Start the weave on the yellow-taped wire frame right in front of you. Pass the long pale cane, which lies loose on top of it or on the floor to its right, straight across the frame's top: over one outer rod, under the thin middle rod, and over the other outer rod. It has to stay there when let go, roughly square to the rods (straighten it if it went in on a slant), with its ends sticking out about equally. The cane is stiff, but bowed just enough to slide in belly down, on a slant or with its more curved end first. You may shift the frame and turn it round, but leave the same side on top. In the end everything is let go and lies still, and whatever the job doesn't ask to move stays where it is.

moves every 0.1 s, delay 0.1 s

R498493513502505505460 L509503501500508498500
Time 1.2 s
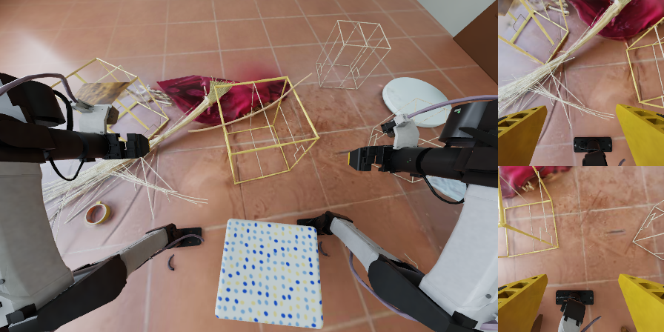C569 R593592296496587549600500507094 L414593304495588548600502507094

R497485526503510511460 L517506501501515495500
R497484524504510510469 L517506501501514495500
R494478530506512513487 L522504502503518494500
R491475534507513516494 L526502502505522493500
R492475528508511513500 L522500502505518494500
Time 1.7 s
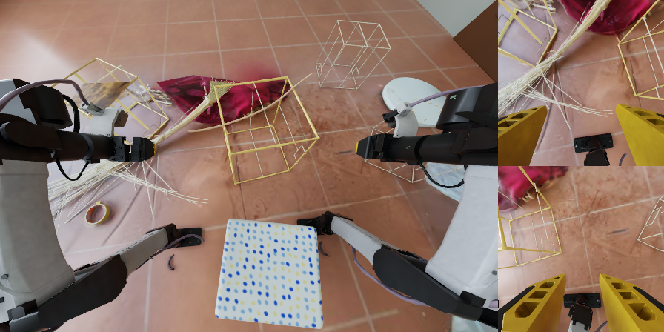C569 R593591304493587548600509497043 L418597304505589546600497495094

R490478530507512515500 L525498502507520494500
R489476534507513517500 L527498501508522493500
R490477529507510514500 L523497501507518494500
R489479531505511516500 L524496501508520493500
R487477535505512518500 L526495501510522493500
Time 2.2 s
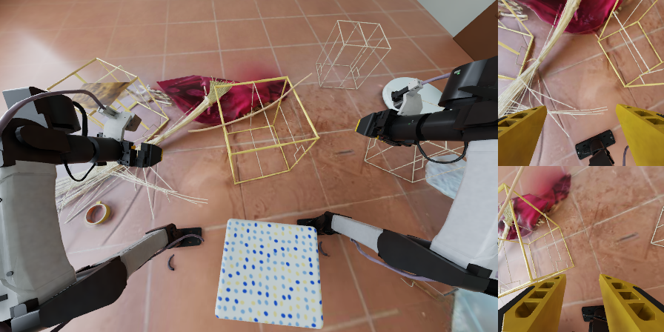C569 R591586316488584554595525484043 L425599304521586546596490474094

R488479530506510515500 L523495501509518494500
R487482532504511517500 L524493500510519493500
R485480535504512518500 L526492499511520492500
R487481531505509516500 L523493499511518493500
R485485532503510517500 L524492499512519492500
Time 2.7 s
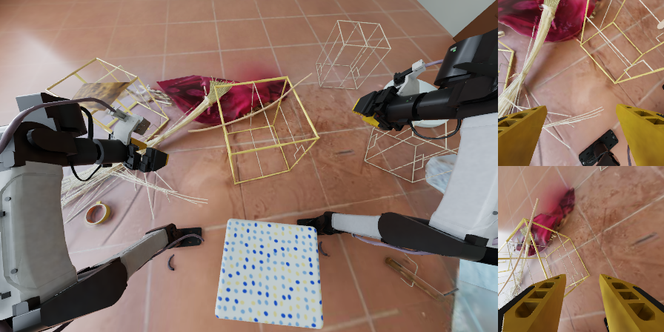C569 R588582329481579558587541472043 L432599303537582545588486455094

R483483535503510518500 L525490498513520491500
R484483532504509516500 L523490498512517492500
R483488533502509517500 L523489498513517492500
R481487536502509518500 L523488497515518491500
R482487534503508517500 L521488497514517491500
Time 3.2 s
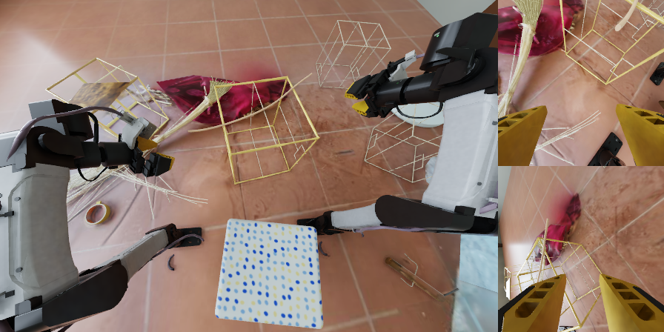C569 R584581342475575561575555463043 L439599302551574544577484438094

R480492535501508517500 L521487497514516491500
R478492536501508518500 L521486497515516491500
R477492537501507518500 L520486497515515491500
R476497536500507517500 L520485496516515490500
R475500536500506516500 L519484496517515490500
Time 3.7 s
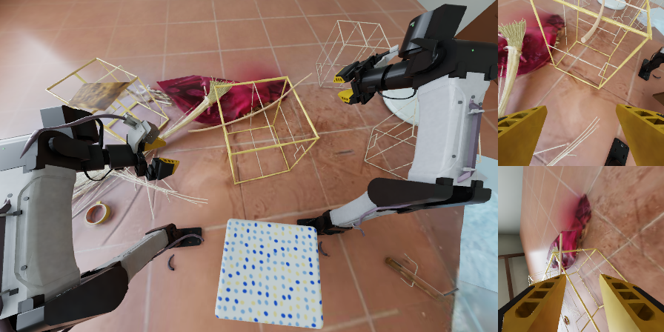C569 R577582357467570563559567456043 L445598301565564542564485424094

R474500534500505514500 L518484495517514490500
R481498524500504511500 L514485497514511492500
R483497519502503508500 L512485497513509493500
R485495517503501506500 L511486497512508493500
R485499515503500505500 L510487497511507493500
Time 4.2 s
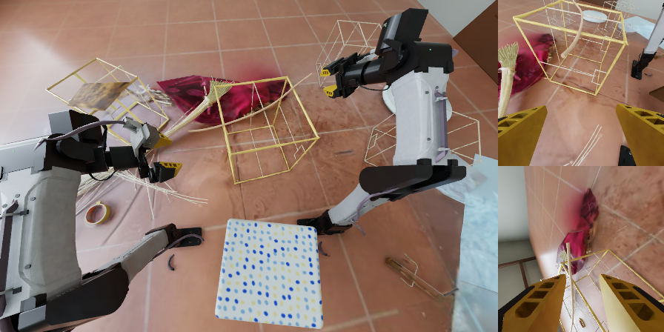C569 R570586368463567564548573452043 L449595300574554540553490416094

R487504515501500504500 L509488497511507494500
R488503512501500504500 L508488498510506494500
R489506510500500503500 L507489498509505495500
R490506510 L506489498508504495500
R491508510 L506490498508504495500
